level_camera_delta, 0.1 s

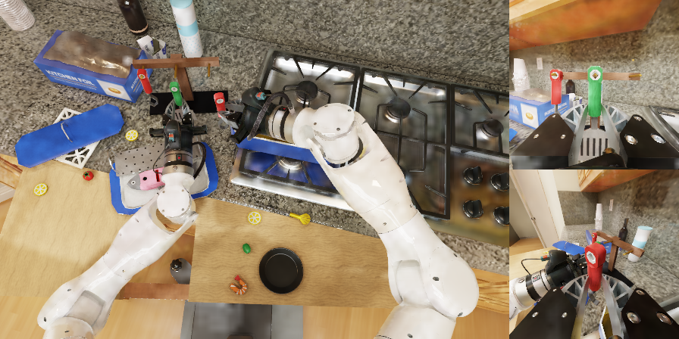R -72 633 426, -79 40 47, 51 1 86, 20. L -206 711 506, -6 -5 100, 100 0 6, 20. Camera 849, 0 92 40, 100 0 0

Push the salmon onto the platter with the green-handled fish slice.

R500500500500500500487 L501498507501500500488
